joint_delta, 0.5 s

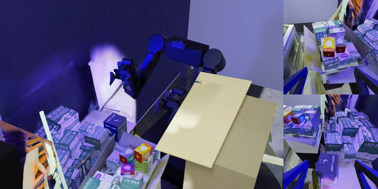R joints -32 14 2 -126 -23 -4 88, 574 -197 372, 89 23 -39, 25 -97 0, 84. L joints 45 -2 -2 101 4 1 -79, 701 197 391, 92 -4 -39, -4 -100 0, 85. Torso joints 140. Base. Camera 1825 877 1427, -67 -48 -56, -58 81 0

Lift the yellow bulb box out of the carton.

R500500500500500500500501 L500500500500500500500499 B525498503
